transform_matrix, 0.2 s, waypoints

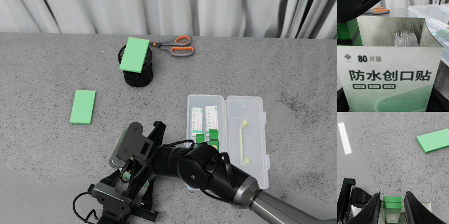R 259 131 128, 27 73 -63, 94 -33 3, 24. L 241 111 32, 92 -33 -21, -34 -94 -1, 76. Camera 3 5 859, 45 4 -89, 4 -100 -2
right matrix: 0.184 0.944 0.275 0.259 0.599 -0.329 0.730 0.131 0.779 0.030 -0.626 0.128; gripper: 0.024
left matrix: 0.193 -0.344 0.919 0.241 -0.083 -0.939 -0.335 0.111 0.978 -0.011 -0.209 0.032; gripper: 0.076

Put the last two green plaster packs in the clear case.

right matrix: 0.201 0.938 0.283 0.261 0.566 -0.347 0.748 0.135 0.800 0.010 -0.600 0.134; gripper: 0.023
left matrix: 0.193 -0.345 0.919 0.241 -0.081 -0.939 -0.335 0.111 0.978 -0.010 -0.209 0.032; gripper: 0.074
